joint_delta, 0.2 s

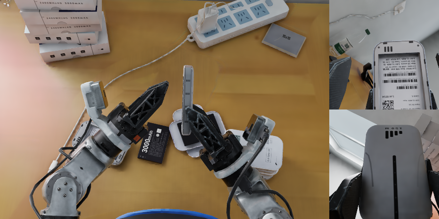R joints -7 -9 13 -5 81 16 31, 305 -21 179, 68 61 40, 52 -2 -86, 63. L joints -18 10 5 -3 -75 39 -27, 337 23 189, 63 -69 36, -54 -6 84, 78. Camera 42 8 739, 42 2 -91, 4 -100 0

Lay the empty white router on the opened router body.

R494515512509488492500486 L510482502489482501511501
